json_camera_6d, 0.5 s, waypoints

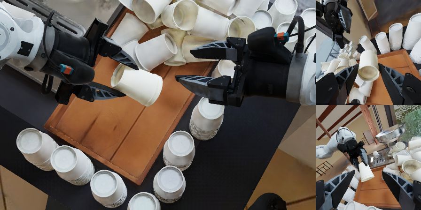R 57 -60 802, -94 -14 32, 33 -66 68, 70. L -58 -46 838, 75 29 60, -50 84 22, 47. Camera 959, 0 -28 -96
{"right": {"position": [0.057, -0.060, 0.802], "rotation": [-0.120, -0.742, -0.659, 0.329, -0.656, 0.679], "gripper": 0.070}, "left": {"position": [-0.058, -0.046, 0.838], "rotation": [0.445, 0.459, -0.769, -0.496, 0.842, 0.215], "gripper": 0.047}}

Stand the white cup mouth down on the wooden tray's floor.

{"right": {"position": [0.093, -0.053, 0.806], "rotation": [-0.282, -0.670, -0.687, 0.389, -0.734, 0.557], "gripper": 0.071}, "left": {"position": [-0.052, -0.028, 0.862], "rotation": [0.490, 0.685, -0.539, -0.744, 0.651, 0.150], "gripper": 0.043}}
